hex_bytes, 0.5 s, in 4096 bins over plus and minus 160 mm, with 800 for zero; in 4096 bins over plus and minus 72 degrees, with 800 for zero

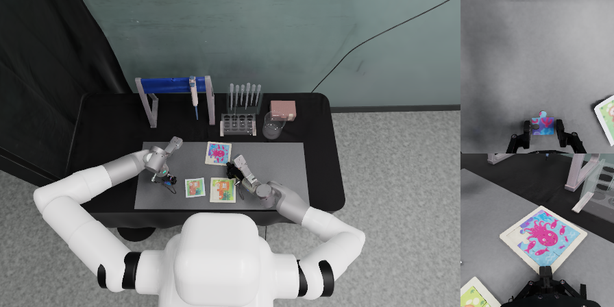R 2 1168 420, -56 47 68, 77 0 64, 0. L -264 1168 348, 0 100 0, 93 0 -36, 37. Camera 1186, 1 93 38, 100 -1 0

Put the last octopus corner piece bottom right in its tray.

7D880482C800800800FE580180A8167FF807802ADF
